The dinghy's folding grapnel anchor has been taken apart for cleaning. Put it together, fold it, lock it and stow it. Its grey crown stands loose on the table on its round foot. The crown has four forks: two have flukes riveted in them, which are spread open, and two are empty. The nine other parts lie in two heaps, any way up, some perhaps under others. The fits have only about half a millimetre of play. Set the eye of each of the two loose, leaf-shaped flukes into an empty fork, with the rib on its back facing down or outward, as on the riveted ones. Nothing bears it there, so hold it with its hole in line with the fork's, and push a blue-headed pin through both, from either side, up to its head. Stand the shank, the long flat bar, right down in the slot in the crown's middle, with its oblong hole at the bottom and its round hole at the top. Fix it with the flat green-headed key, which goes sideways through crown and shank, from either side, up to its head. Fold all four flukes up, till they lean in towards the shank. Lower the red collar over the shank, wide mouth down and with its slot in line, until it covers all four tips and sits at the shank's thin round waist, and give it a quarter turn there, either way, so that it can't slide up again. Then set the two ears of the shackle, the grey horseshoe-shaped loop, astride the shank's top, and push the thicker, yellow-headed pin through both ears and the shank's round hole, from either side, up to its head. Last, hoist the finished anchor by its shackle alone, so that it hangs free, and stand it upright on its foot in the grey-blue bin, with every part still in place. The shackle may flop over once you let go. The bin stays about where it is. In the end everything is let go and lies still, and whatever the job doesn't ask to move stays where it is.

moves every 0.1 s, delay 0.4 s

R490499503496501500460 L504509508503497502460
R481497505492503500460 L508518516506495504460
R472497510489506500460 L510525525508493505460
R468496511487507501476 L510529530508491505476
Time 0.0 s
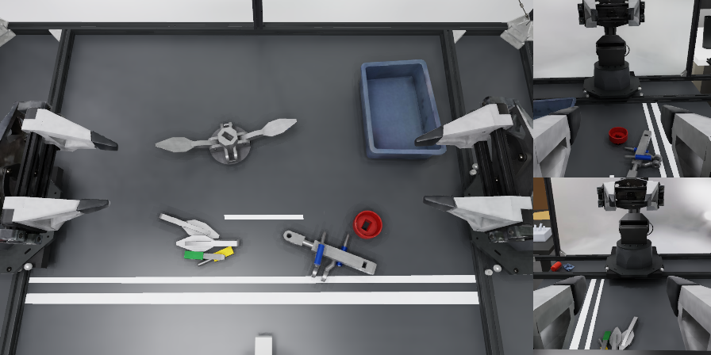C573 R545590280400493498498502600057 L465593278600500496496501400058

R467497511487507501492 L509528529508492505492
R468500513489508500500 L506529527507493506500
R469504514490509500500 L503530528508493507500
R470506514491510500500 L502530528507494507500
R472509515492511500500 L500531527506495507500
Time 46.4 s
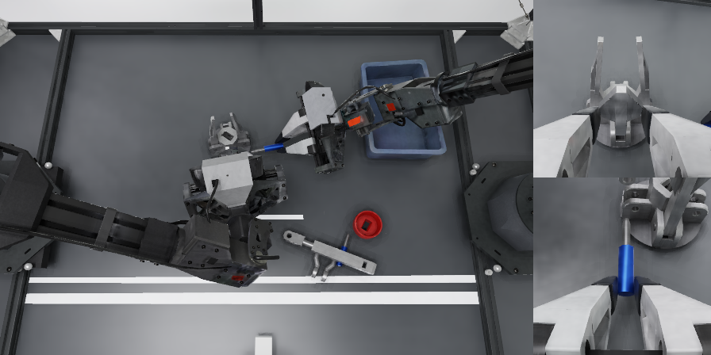C573 R508664314420559489478488597010 L488644305483546587598499520030

R494512500496501500491
R496510498496501500491
R498509497497500500491
R499507497497501500491
R500507497497501500491
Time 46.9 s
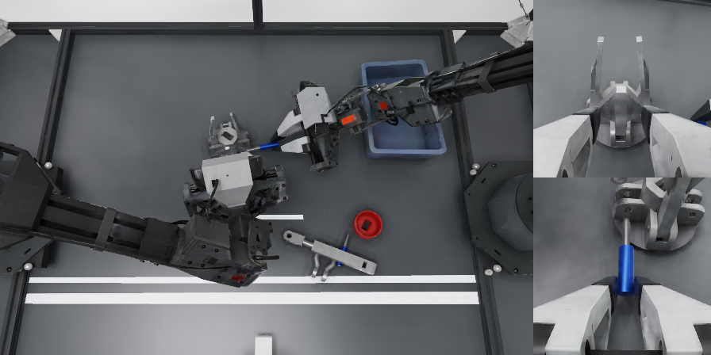C573 R506666316420559489478487597011 L488644305483546587598499520030

R500507497497501500491
R499507496497501500491
R500505497
R500502497
R501502498
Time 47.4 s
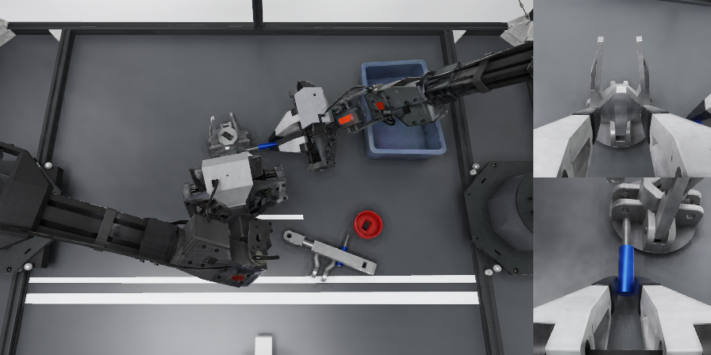C573 R505667316420558489478487597011 L488644305483546587598499520030

R500501498
R500502498
hold
hold
hold
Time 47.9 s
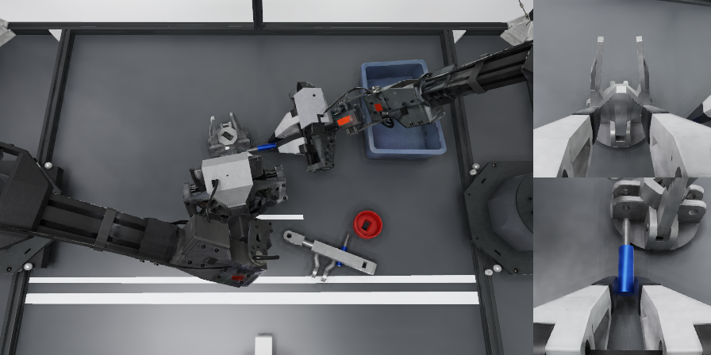C573 R505668315419558489479489597011 L488644305483546587598499520030

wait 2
R501501501 L500502503
R502501501500499499491 L499502506501500500490
R503501501 L498503508
R503501503 L499503508
R502500504 L498506506
R501500504 L499508504
R501500503 L499509502
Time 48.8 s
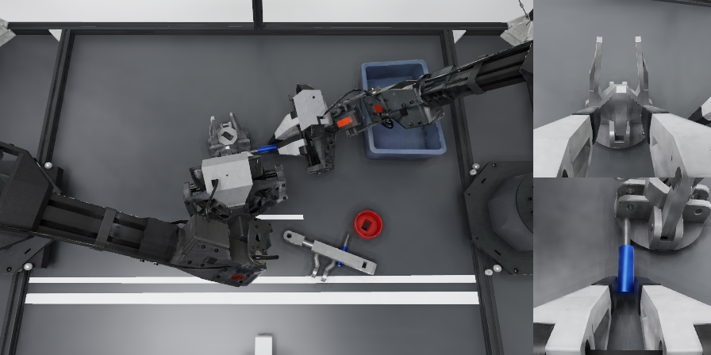C573 R505668315420558488477489597011 L488644306484545588598498519030

R501500503 L499506502
R500499503 L499504501
R501499503 L499502501
R501500502 L499501501
R500499502 L499502501
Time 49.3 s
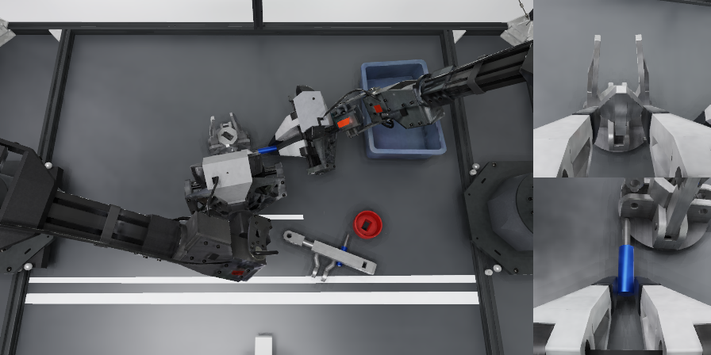C573 R506668314420559487476489597011 L488646307484545588598498519030

L499501501
hold
hold
hold
R498499500 L500501501
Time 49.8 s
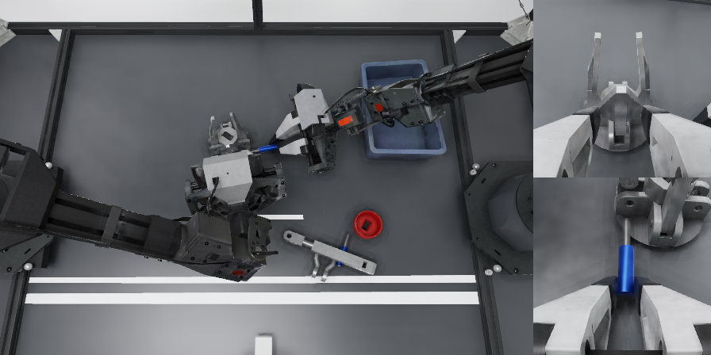C573 R506668315420559488478490597011 L488647307483545588598498519030

R496499500 L499501502
R494500500 L499502502
R493499501 L500503500
R495500499 L500504500
R497500498 L500505500
R497501498 L500506500
R497501498 L500508500
R497501498 L500507500
R498500498 L500507499
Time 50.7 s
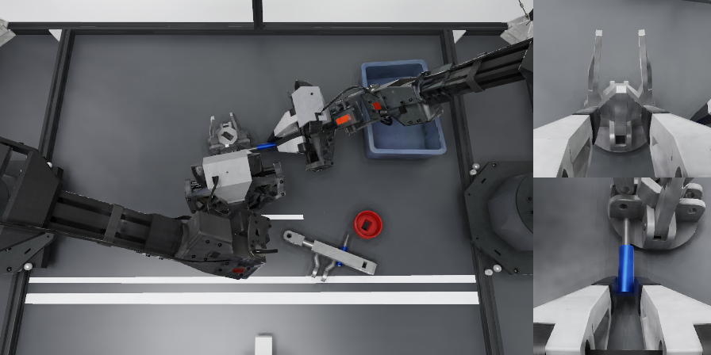C573 R505668316420559488479490597011 L488648308483545588598498520030

R498500497 L500505499
R499500498 L500503500
hold
hold
hold
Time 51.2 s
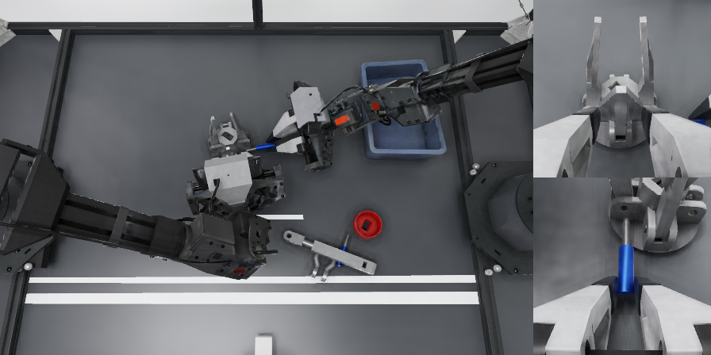C573 R504668316420559488478490597011 L488651308483545588598498520030

R499500500
R497500500
R495500499
R495500499
R496500499
R496500499
R496501498
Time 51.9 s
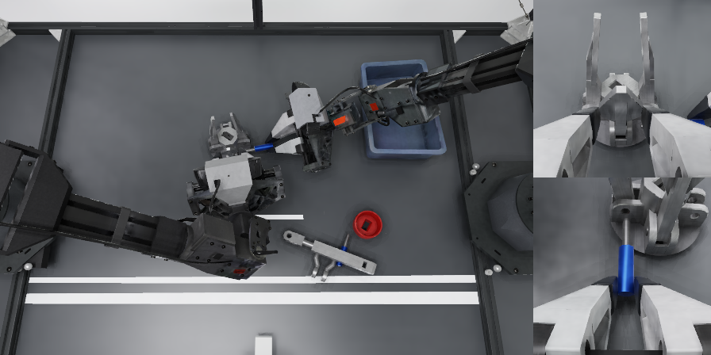C573 R504668316420559488478490597011 L488652308483545588598498520030

R496500499
R496500498
R496500499
R495500499
R492499499
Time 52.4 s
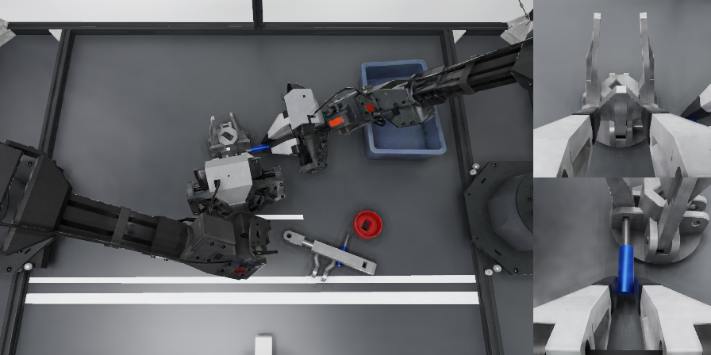C573 R502668315420559488478490597011 L488652308483545588598498520030

R491499498
R490498498
R490498498
R500500500
R500500500
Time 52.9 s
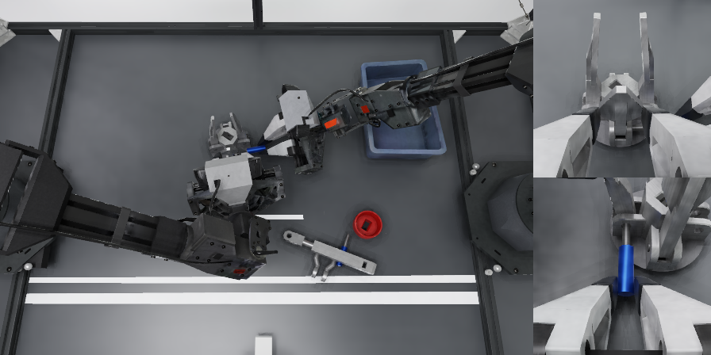C573 R500669315420559488478490597011 L488652308483545588598499520030

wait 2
R500496501501501498506
R499494501502501496500
R499490501502501496500
R499488501503500496500
R497492501503500498500
